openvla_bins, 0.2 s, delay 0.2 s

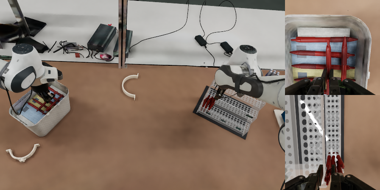R 402 8 1179, -8 57 82, -49 69 -53, 20. L -474 25 1088, -10 56 82, 86 46 -21, 9. Camera 1097, 9 -57 -82

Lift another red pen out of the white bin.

128 127 126 128 128 128 127 135 119 112 129 131 129 0
